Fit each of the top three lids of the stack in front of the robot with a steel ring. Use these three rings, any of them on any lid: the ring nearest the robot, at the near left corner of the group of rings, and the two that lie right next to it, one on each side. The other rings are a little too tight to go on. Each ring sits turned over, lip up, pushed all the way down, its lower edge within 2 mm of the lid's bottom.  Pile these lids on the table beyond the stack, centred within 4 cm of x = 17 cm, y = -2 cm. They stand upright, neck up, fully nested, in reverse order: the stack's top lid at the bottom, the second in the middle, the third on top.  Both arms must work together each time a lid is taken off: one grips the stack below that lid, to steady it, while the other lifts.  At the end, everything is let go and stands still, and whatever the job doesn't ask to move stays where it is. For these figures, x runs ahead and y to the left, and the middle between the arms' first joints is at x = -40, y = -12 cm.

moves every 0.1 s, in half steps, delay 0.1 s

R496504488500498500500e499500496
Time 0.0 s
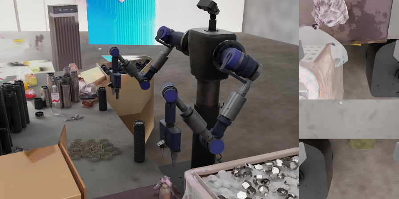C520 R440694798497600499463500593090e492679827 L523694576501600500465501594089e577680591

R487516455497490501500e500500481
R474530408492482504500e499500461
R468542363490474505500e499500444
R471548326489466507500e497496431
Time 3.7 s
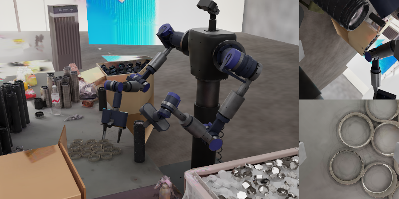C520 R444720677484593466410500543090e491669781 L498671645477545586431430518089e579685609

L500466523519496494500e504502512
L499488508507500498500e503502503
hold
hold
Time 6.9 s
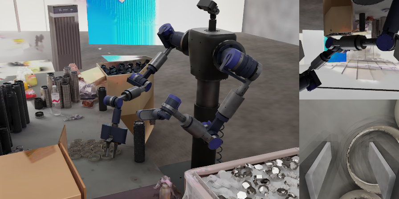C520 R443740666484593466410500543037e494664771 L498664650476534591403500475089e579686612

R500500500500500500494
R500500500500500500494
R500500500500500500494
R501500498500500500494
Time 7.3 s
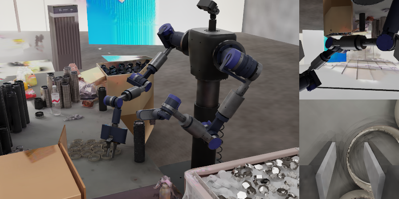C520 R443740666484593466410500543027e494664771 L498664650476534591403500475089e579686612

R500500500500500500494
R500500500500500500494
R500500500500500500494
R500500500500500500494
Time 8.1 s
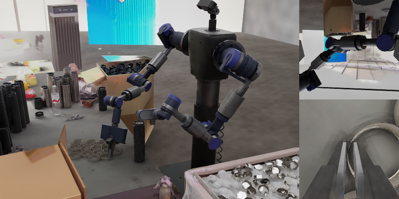C520 R443740666484593466410500543007e494664771 L498664650476534591403500475089e579686612

R500500500500500500495
R500500500500500500495
R500500500500500500495
R500500500500500500507
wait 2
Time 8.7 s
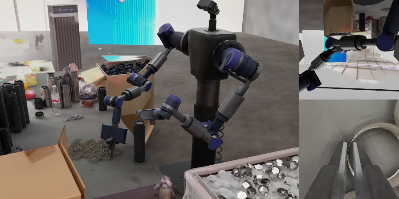C520 R443740666484593466410500543006e494665772 L498664650476534591403500475089e579686612

hold
R498486499497506497500e499502504
R494452498485522488500e498510516
R487416502476538479500e499520532
R475400516473544475500e497522539
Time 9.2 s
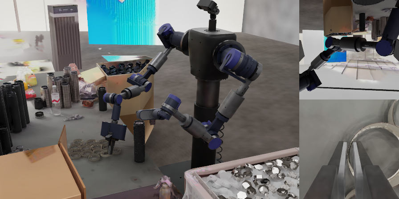C520 R443732665486591460415509552006e494666774 L498664650476534591403500475089e579686612

R472404526473540480500e498522540
R479438524483526488500e501516528
R491478512496510494500e499504508
hold
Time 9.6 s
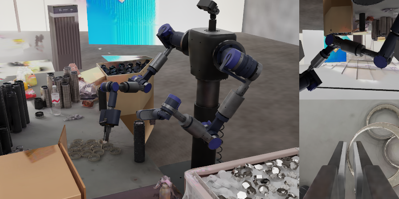C520 R438715669486585450433529568006e493670780 L498664650476534591403500475089e579686612

hold
hold
hold
R503494497498502499500e502502501
R513474492496506499500e506504502
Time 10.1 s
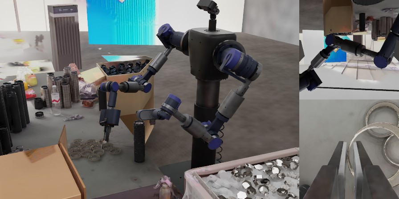C520 R438715669486586450433529569006e493670780 L498664650476534591403500475089e579686612

R527450489492510497500e509504499
R542430490491512495500e513506500
R555416490488516491500e514506497
R565404491486520491500e516508497
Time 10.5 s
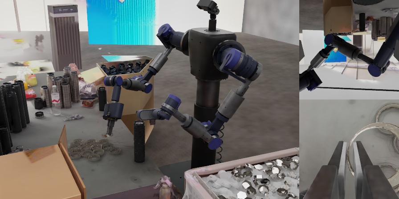C520 R445703667484583447441536573006e495671780 L498664650476534591403500475089e579686612

R575398499486522491500e518508498
R580396508485522488500e518508496
R582400515483522488500e520508499
R582404521483522488500e520508499
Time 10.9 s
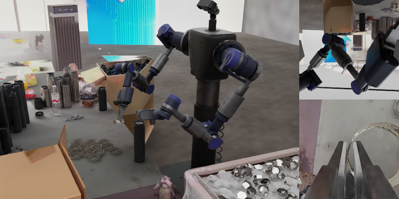C520 R461680668482578440459549577006e499672779 L498664650476534591403500475089e579686612

R578414526483520488500e518508498
R568428529484518490500e517508500
R556446529488514491500e513506498
R543460522492510493500e509504499
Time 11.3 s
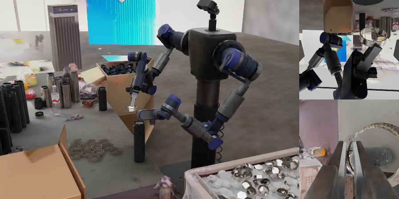C520 R477663673479572434475561575006e502673779 L498664650476534591403500475089e579686612

R523478513495506496500e504502499
R507492505e502502501
hold
hold
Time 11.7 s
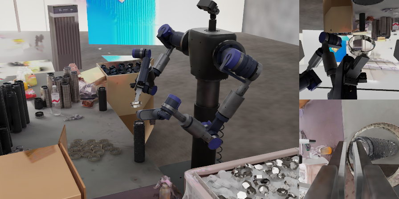C520 R482659676478571433480564574006e503674779 L498664650476534591403500475089e578685614

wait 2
L476506538503498499500e490498528
L427514627e468490588
L404512695e456478629
L432502667499502502500e465476604
L475496574e484488545
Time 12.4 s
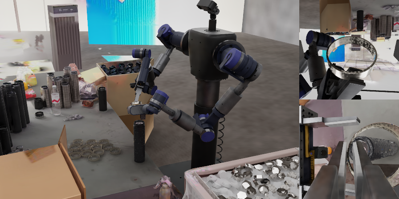C520 R482659676478571433480564574006e503674779 L484667677476534591403501474089e574684629

L495498513
hold
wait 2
R500500500500500500505 L500500500500500500495
R501500498 L500500500500500500495
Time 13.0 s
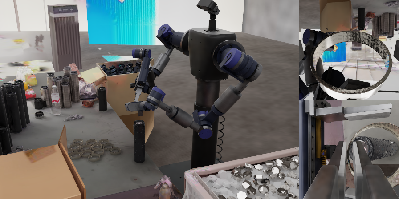C520 R482659676478571433480564574006e503674779 L482666683476534591403500475088e572682634

L500500500500500500490
L500500500500500500490
L500500500500500500490
L500500500500500500490
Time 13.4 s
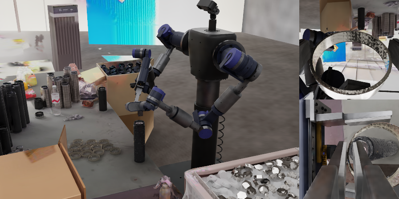C520 R482659676478571433480564574006e503674779 L482666683476534591403500475076e572682634

L500500500500500500490
L500500500500500500490
L500500500500500500490
L500500500500500500495
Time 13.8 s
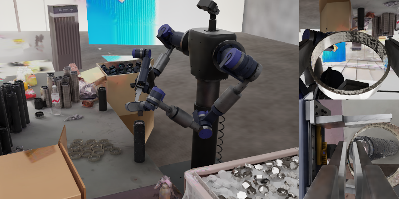C520 R482659676478571433480564574006e503674779 L481666683476534591403500474068e572682634

L500500500500500500495
R500500500500500500516 L500500500500500500495
R499500502500500500516 L500500500500500500505
R500500500
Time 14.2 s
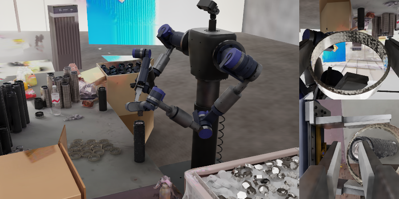C520 R482659676478571433480564574020e503674779 L481666683476534591403500474068e572682634

hold
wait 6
R502492507501500496500e496496494
R509472522505496491500e485480477
R516450538509492486500e473464463
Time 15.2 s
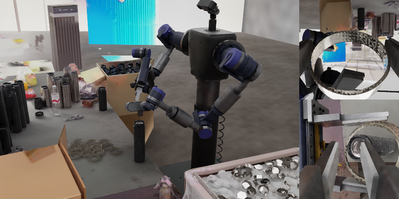C520 R482658677480572434481563575022e502672777 L481667683476534591403500474068e572682634

R523440549512488485500e469456455
R521442548509488488500e474458459
R516460533505490491500e484472475
R506484513e493488489
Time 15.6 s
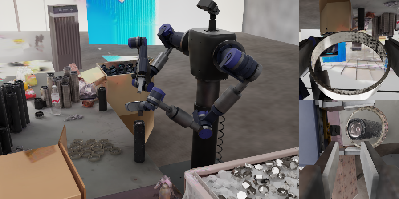C520 R487647687493578438481560578022e497665770 L481666683476534591403500474068e572682634

hold
hold
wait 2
R500500500502486513500 L500500500488516540500
R500500500502472524500 L500500500477532581500
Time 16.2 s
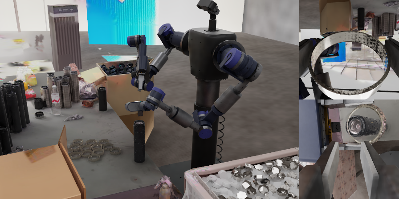C520 R488646688495579438477559577022e496663769 L481666683476534591403492477068e572682633

R497500501501468526500 L501500498476534589500e513510422
R497500501502468524500e458490523 L501502498476532589500e515510416
R500500500504468525500e458488521 L501504498477532587500
R497500501503468527500 L501502498477534587500
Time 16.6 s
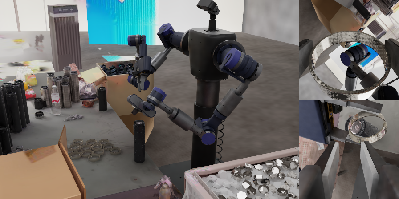C520 R488646688495579438448551569022e489662772 L481666682476534591430429508068e574684620

R497500501501468526500 L500500500474534589500
R498500499501468526500 L500502500476532589500e504498453
R498500499502468524540 L501502498477532587500e505498455
R499500502502468524540 L501502496475534587500
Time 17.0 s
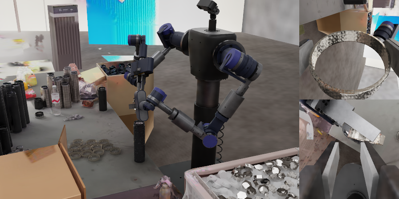C520 R488646688495579438423536553031e482660776 L481666683476534591498406534068e575684612

R497500501503468527540e487494506 L500500500476534589500
R498500499503468527523e490494503 L500500500476532589500
R500500500502468524506 L500500500477532587500
R500500500502468524500 L500500500477534587500
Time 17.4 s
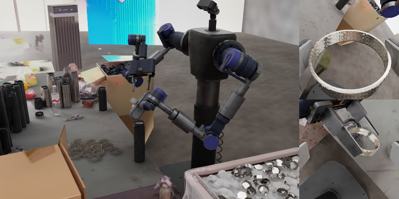C520 R488646688495579439407518531083e479658778 L481666683476534591567438541068e575683606

R498500499502468524500 L501502498477534587500
R497500501501468526500e492496505 L501502498477532587500
R499500502501484515500e503502499 L500500500487518548500
L500500500497502508500
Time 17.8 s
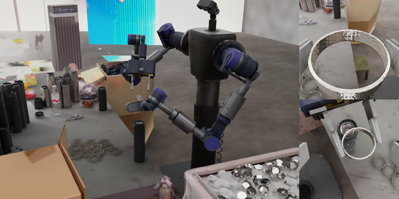C520 R487646688494579438400500509084e475656780 L481667683476534591597498526068e575682601

hold
hold
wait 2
L500512477e505504508
L506542425496500499500e521516531
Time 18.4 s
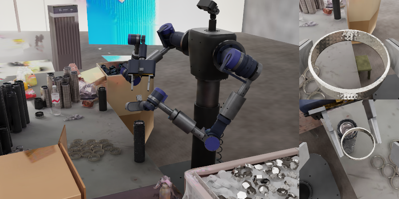C520 R487646688494578438400499509084e475656780 L481667682476534591597501525068e576683602

L523568396495498496500e532522548
L529560419e530518541
L514528467e513508517
L501504496
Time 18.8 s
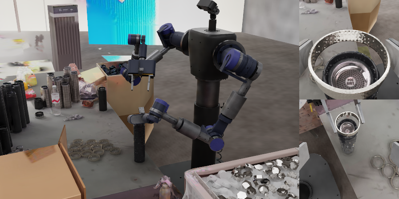C520 R487646688494578438400499509084e475656780 L485678665476537590597500526068e581686608

L500498500
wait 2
L501504503
L501508503
L500508500
L500506500
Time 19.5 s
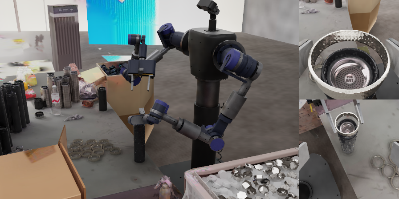C520 R487646688494578438400499509084e475656780 L485679664476536590597500526068e582686609

L500506500
L500504500
L500504500
L500506500
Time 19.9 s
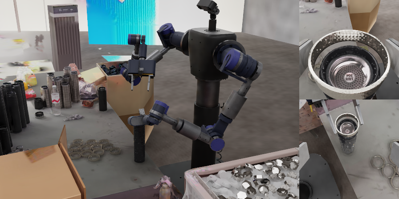C520 R487646688494578438400499509084e475656780 L485680665476536590597500526068e582686609

L500506500
L500504500
L500504500
L500504500
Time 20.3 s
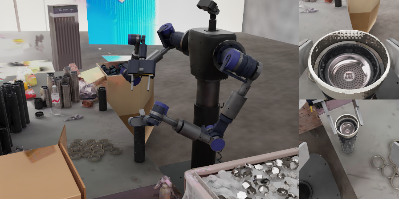C520 R487646688494578438400499509084e475656780 L485681665476536590597500526068e583686609

L500504500
L500506500
L500506500
hold
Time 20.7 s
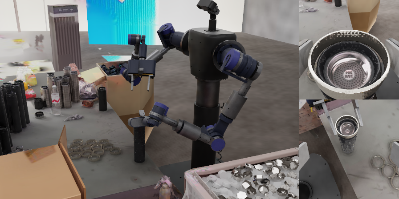C520 R487646688494578438400499509084e475656780 L485682665476536590597500526068e583686609

hold
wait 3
L500504500501500498500
L500508500
L501508498
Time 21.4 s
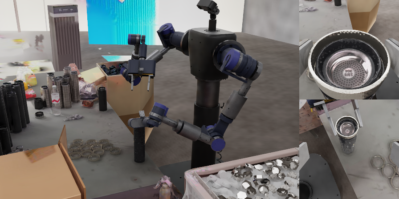C520 R487646688494578438400499509084e475656780 L485683665476536590597499526068e583686609

L501508498
L500508500
L500504500
L500502500
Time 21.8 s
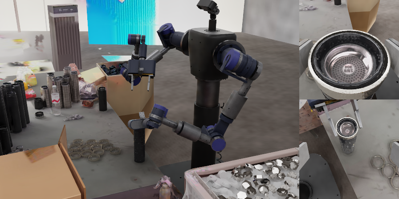C520 R487646688494578438400499509084e475656780 L485684665476536590597499526068e584687609

L502502501
L502504501499502504500
L502504501498504510500
L502502501498504510500
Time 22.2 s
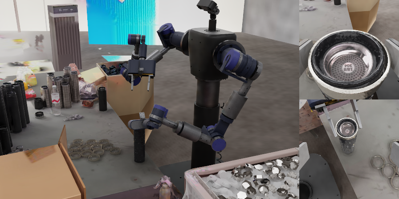C520 R487646688494578438400499509084e475656780 L486685665476536590597502525068e584687610

L502502501497504509500
L502504501497504508500
L502504501498502506500
L500502500
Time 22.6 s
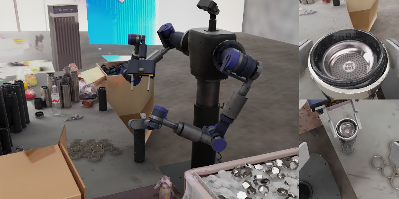C520 R487646688494578438400499509084e475656780 L486686665476536590597508522068e585687609

L500504500501498496500
L498504499503496491500
L498504499503496491500
L498504499503496491500
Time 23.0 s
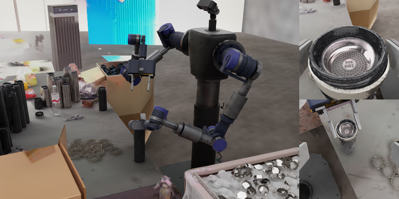C520 R487646688494578438400499509084e475656780 L486687665476536590597505523068e585687610

L498504499503498491500
L498504499501498492500
hold
hold
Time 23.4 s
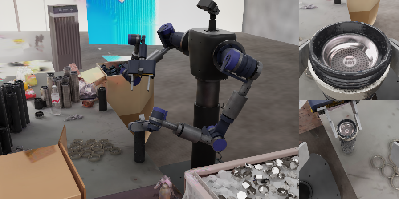C520 R487646688494578438400499509084e475656780 L485688665476536590597499526068e585687610

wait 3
L500500500
L500502500
L500506500
L500506500
L500504500
L500504500
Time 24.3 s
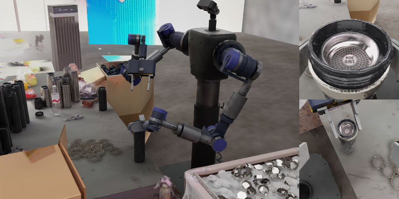C520 R487646688494578438400499509084e475656780 L485688665477536590597498526068e585687610

L500502500500500500520
L500500500500500500520
L500500500500500500507
hold
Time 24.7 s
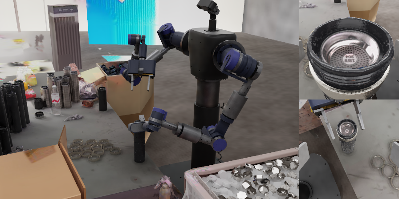C520 R487646688494578438400499509084e475656780 L485689665477536590597498526088e585687610

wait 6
L497524497e503502514
L495576490e507506545
L504612495e509508565
L511592506e511506553
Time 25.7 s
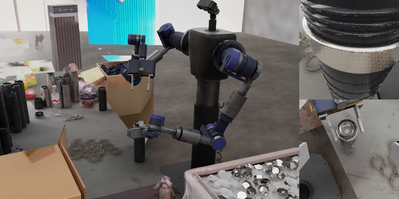C520 R487646688494578438400499509084e475656780 L485700663476537590597499526088e585688615

L508538507e505502523
L502504501
hold
hold
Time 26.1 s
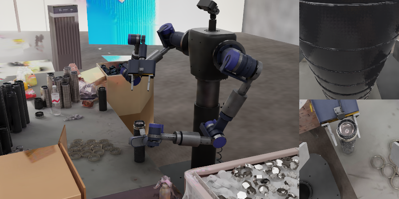C520 R487646688494578438400499509084e475656780 L486709664476537590597498526088e587688621

hold
R499512485501498498500e509506499
R496542446499496496500e531526496
R495586409498494495500e559546496
R497626395499492497500e577558498
R501646403500492500500e581554499
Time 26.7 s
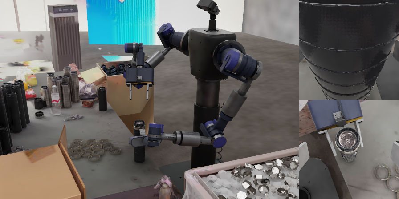C520 R486655677497578437400501506084e481661779 L486709664477537590597498526088e587688621

R506636425501494503500e572544500
R508594460504496501500e547526500
R507538488e520510499
R501506496
